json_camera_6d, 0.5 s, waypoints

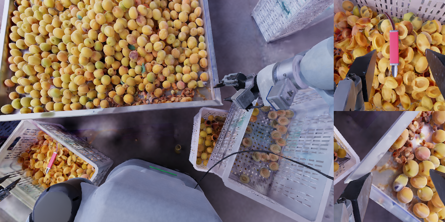R 192 -64 561, -42 8 91, -70 -66 -26, 62. L -686 301 702, 16 -36 92, 96 28 -6, 50. Camera 1146, 0 -18 -98
{"right": {"position": [0.192, -0.064, 0.561], "rotation": [-0.581, 0.744, -0.331, -0.699, -0.664, -0.265], "gripper": 0.062}, "left": {"position": [-0.686, 0.301, 0.702], "rotation": [0.234, -0.891, -0.389, 0.959, 0.277, -0.057], "gripper": 0.050}}

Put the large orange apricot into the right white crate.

{"right": {"position": [0.001, -0.070, 0.614], "rotation": [-0.395, 0.836, -0.381, -0.724, -0.538, -0.431], "gripper": 0.062}, "left": {"position": [-0.686, 0.301, 0.702], "rotation": [0.234, -0.891, -0.389, 0.959, 0.277, -0.057], "gripper": 0.050}}
